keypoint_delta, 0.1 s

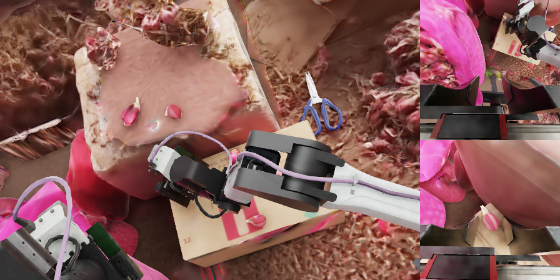R -389 930 332, -81 42 41, 45 0 89, 63. L -353 611 68, -28 86 43, 83 0 56, 57. Camera 1114, -28 87 40, 95 31 0

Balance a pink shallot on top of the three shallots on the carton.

R500502500504502504499502494 L500500500504500502496500497
